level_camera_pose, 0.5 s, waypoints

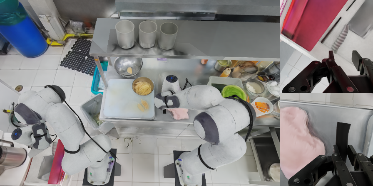R 190 1140 471, 1 99 -11, -100 0 -5, 23. L -712 1296 218, 1 100 -1, -82 0 -57, 38. Camera 1218, 1 89 46, 100 -1 0
R547785368501599489400500495023 L322824304501600499418500443038

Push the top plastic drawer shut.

R530758360500599489400500495000 L359829307506600498463500407001
